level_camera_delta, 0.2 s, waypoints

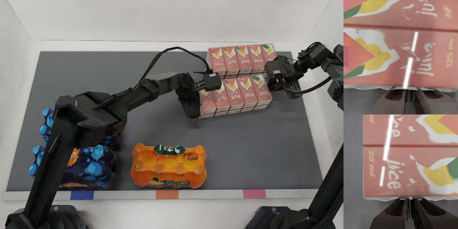R 351 791 463, -41 91 -5, -18 -3 98, 0. L 97 809 411, 40 91 10, 19 2 -98, 0. Camera 852, 1 91 42, 100 -1 0

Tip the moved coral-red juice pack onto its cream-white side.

R501514494497500501500 L503499498500500500500
